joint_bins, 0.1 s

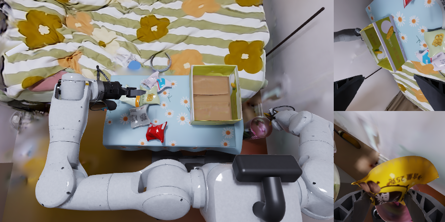R joints -37 -61 -77 -41 -153 -8 0, 340 -502 -160, 28 -35 -89, -83 -56 -5, 48. L joints 131 -5 -122 -88 109 -55 66, 357 326 296, 20 -79 -58, 37 61 -70, 78. Camera 80 203 1061, 24 0 -97, 1 -100 0

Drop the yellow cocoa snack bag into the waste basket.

119 125 124 135 128 130 133 141 128 128 128 128 128 128 128 254
